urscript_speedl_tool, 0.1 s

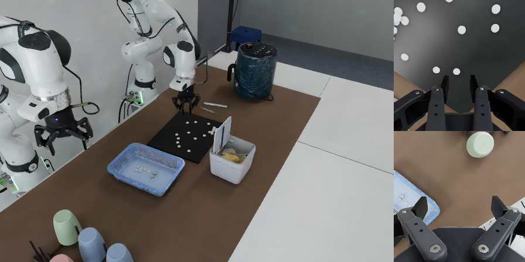R -374 622 689, 0 100 0, -95 0 -30, 88. L -40 857 1247, 1 100 3, -98 2 -22, 34. Camera 943, 1 62 79, 100 -1 0

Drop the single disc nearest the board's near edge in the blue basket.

speedl(in_tool([0.000, 0.000, 0.000, 0.00, 0.00, 0.00]), a=5) # right
rq_move(0) # right
speedl(in_tool([-0.015, -0.012, 0.115, 0.01, 0.03, 0.01]), a=5) # left
rq_move(156) # left
